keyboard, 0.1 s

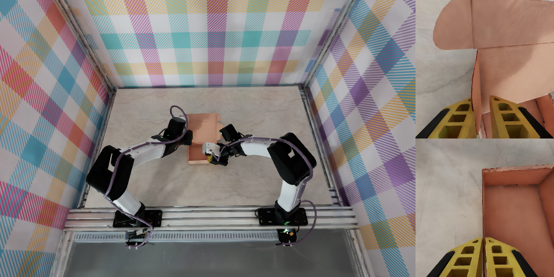R -1 925 419, -68 73 -4, -4 1 100, 1. L -109 874 532, 28 72 64, 96 -21 -18, 12. Camera 963, -1 86 50, 100 1 0

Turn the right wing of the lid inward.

R> x1 L> d2 r2 w1 q2 j2 x2
